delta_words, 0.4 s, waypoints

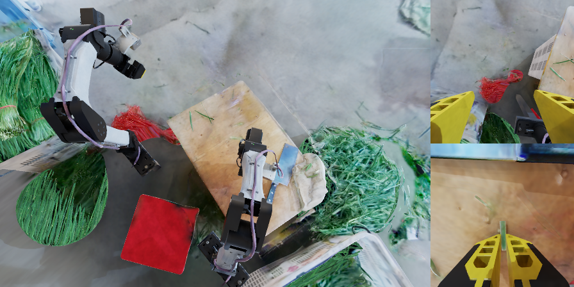R 147 885 143, 16 98 -10, -32 -4 -95, 7. L -312 699 513, 27 91 32, 78 -1 -62, 93. Camera 898, 0 96 28, 100 0 0

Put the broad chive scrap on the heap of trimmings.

R up 30 away 1 tipaway 0 close 7 L right 0 tipaway 0 open 1
